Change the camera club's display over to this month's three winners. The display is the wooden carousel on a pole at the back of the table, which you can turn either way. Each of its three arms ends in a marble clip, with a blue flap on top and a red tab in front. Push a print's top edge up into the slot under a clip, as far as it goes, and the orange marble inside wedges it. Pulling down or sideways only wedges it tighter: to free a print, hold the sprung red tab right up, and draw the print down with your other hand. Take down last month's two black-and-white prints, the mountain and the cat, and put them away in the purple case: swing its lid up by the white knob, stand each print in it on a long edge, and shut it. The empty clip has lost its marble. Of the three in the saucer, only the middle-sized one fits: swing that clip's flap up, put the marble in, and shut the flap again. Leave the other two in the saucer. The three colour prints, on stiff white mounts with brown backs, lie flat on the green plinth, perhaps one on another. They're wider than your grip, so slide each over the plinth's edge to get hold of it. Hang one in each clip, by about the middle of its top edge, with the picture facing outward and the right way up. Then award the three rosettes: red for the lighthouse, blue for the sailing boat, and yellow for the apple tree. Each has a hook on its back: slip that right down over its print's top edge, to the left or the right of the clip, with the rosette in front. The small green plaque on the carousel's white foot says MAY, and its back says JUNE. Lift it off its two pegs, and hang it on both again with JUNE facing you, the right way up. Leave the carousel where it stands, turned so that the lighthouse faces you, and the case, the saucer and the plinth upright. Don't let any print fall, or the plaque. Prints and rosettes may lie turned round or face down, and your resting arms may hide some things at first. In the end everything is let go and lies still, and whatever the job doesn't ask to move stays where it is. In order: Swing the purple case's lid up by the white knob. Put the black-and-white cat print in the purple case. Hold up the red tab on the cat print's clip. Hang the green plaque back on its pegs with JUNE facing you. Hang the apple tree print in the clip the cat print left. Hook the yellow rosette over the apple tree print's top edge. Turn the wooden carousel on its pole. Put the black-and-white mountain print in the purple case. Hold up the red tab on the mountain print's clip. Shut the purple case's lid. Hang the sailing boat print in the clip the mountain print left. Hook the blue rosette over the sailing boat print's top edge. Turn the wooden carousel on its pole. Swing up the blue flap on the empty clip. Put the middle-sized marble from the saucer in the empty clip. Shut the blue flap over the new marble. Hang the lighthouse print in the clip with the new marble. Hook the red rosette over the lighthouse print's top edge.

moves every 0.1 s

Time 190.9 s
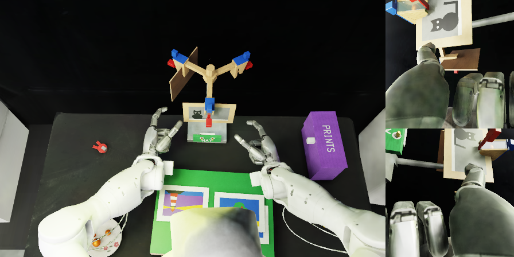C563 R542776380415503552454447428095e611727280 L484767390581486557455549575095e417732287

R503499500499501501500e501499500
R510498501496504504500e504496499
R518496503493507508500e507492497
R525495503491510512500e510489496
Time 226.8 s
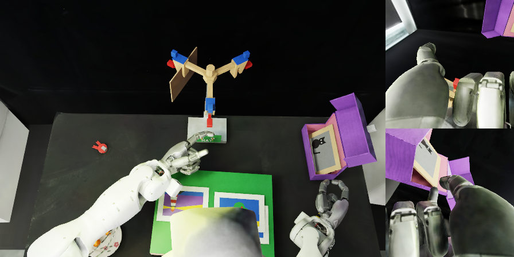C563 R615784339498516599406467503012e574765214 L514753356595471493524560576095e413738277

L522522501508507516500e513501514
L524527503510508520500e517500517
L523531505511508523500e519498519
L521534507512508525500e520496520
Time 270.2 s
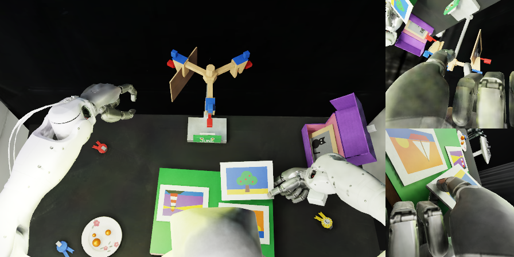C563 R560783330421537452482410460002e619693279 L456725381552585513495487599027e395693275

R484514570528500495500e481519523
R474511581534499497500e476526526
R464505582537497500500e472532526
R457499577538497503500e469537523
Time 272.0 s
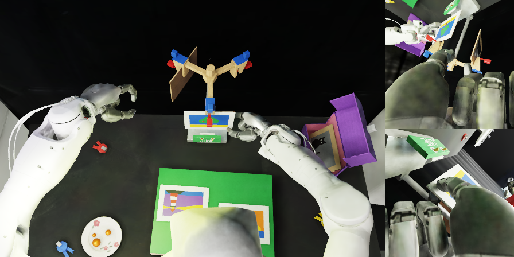C563 R530781389418557504488491401002e594720295 L456725381552585513495487599027e395693275

R499493503501500500500
R499490501502500500500
R501488500503500501500
R501487500503501501500
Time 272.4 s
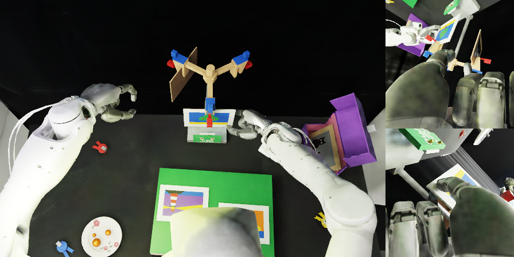C563 R530776390418557506488494401002e596719295 L456725381552585513495487599027e395693275

R500492500
R500492501500500501500
R500488500
R500490500500500501500
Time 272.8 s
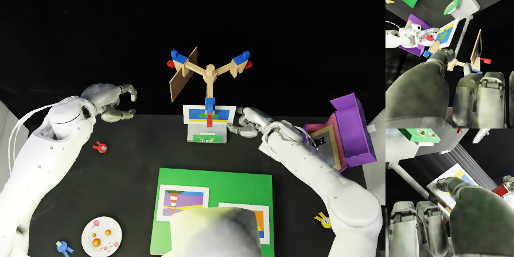C563 R530772390417556507488494401002e598717295 L456725381552585513495487599027e395693275

R501493501498501501500
R500492500496500501500
R500493501497500501500
R500496501
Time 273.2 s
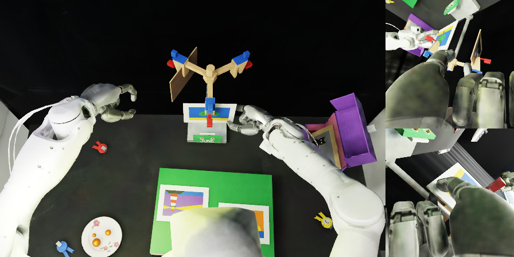C563 R530769390416555505488491401002e599715295 L456725381552585513495487599027e395693275

hold
hold
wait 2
R500500500499500500540
R500499500499500500540
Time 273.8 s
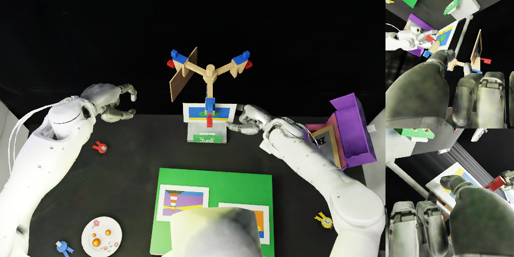C563 R530769390416555505488490401025e599715295 L456725381552585513495487599027e395693275

R500500500500500500531
R500500500500500500511
R500500500500500500505
hold
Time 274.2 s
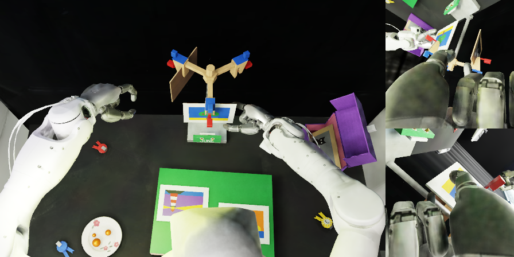C563 R530769390416555505488490401045e599715295 L456725381552585513495487599027e395693275

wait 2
R515496499e508494497
R543488496e521483491
R548486495e523481489
R524493497e511491494
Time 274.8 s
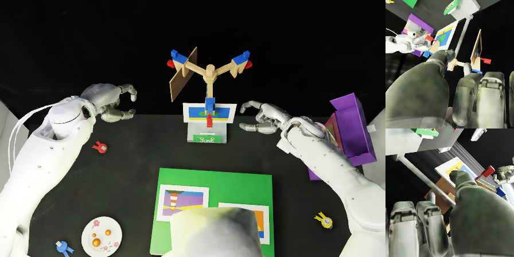C563 R544765389416555505488490401045e605710292 L456725381552585513495487599027e395693275

R504499499
hold
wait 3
R499504497e501502499
R498514489496500500500e505508494
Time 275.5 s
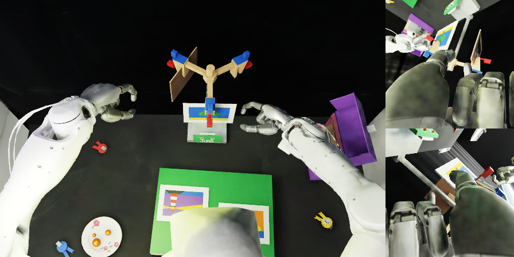C563 R544765388416555504488490401045e606710291 L456725381552585513495487599027e395693275

R499525478491501499500e511515488
R500534469487503499500e516519482
R502536463486503497500e519522476
R507533459487503494500e521522470
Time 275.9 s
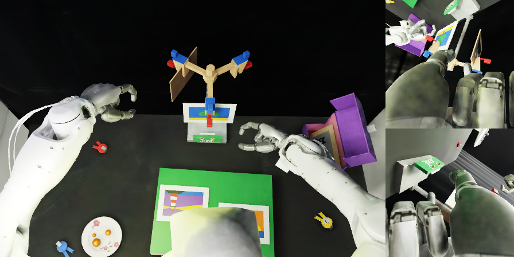C563 R544780373418558496484471406045e613718282 L456725381552585513495487599027e395693275

R514528458488504492500e522520465
R522523460490505489500e522516463
R530517463493505486500e521511461
R536510468496505484500e520505462
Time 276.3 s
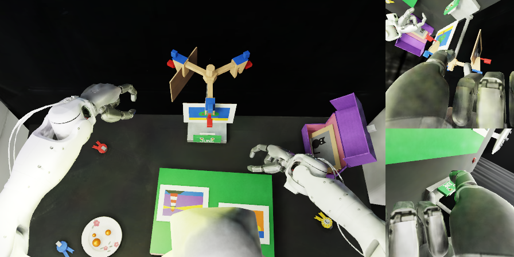C563 R554788356430571493472463411045e622725266 L456725381552585513495487599027e395693275

R538504472498506483500e517500465
R538498477499506482500e515497469
R535496483500504484500e511495476
R527495488501503488500e508495482
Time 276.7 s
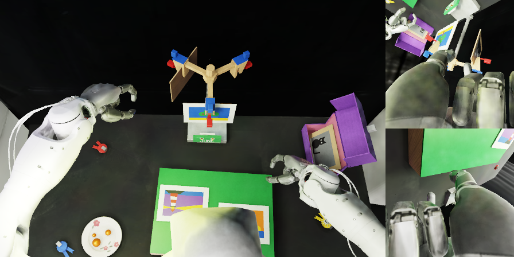C563 R569788347449586497457471414045e628724255 L456725381552585513495487599027e395693275

R516497493501502492500e505496490
R506499497500501497500e502498497
hold
hold
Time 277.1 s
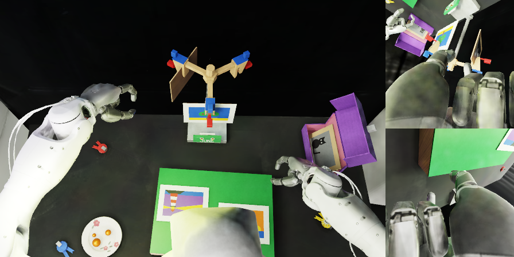C563 R571787346453588498455474415045e629723252 L456725381552585513495487599027e395693275

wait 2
R500501499500499499500e500501499
R499504494500497497500e499505497
R499508488499494494500e498510493
R502512483498491491500e497514490
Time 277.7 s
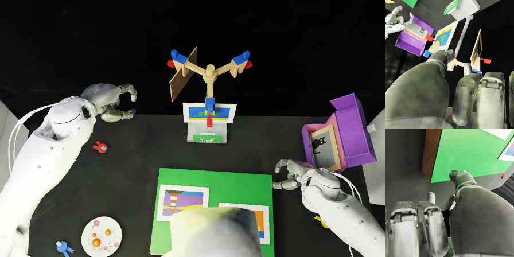C563 R572789342459591494459476412045e628726250 L456725381552585513495487599027e395693275

R507515479498491489500e496517485
R514516476497492486500e495518481
R524517473496493484500e495517477
R534517471496495482500e495516473
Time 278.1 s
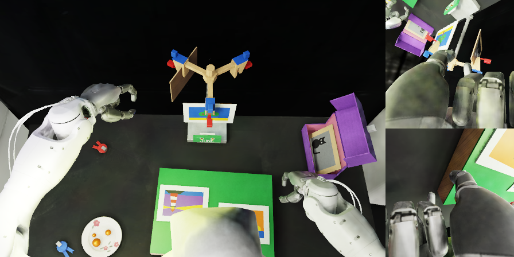C563 R580796332482597486464481409045e626733241 L456725381552585513495487599027e395693275

R543515469495497480500e494514470
R550511467494500479500e494511470
R552507466493502479500e494507470
R552503466493504480500e495504473
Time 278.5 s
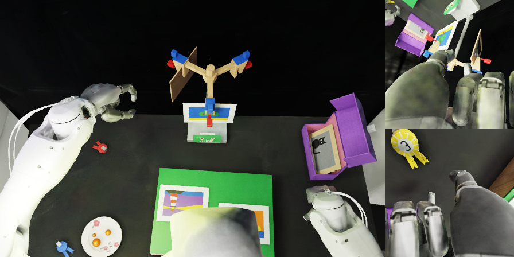C563 R602800318513596477458484411045e624737229 L456725381552585513495487599027e395693275

R546500469493504483500e496501476
R535499475494503487500e497500482
R521498485497502492500e498500489
R508499494499501497500e499500496
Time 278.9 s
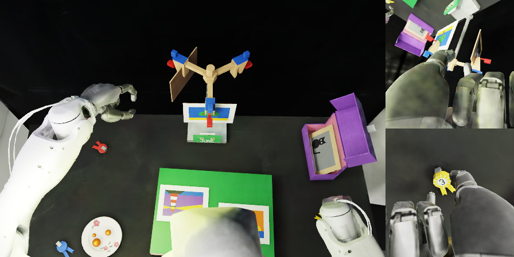C563 R614799309527591470452486413045e623737222 L456725381552585513495487599027e395693275

hold
hold
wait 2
R500503500
R500505501
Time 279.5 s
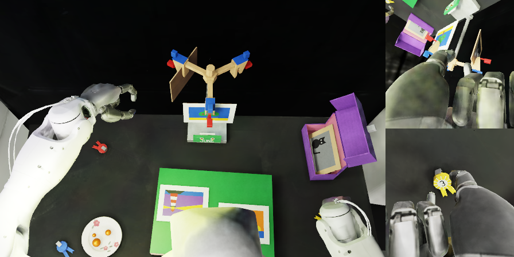C563 R615800309528591470452486413045e622737222 L456725381552585513495487599027e395693275

R500508501
R500511500
R500511500
R500510501
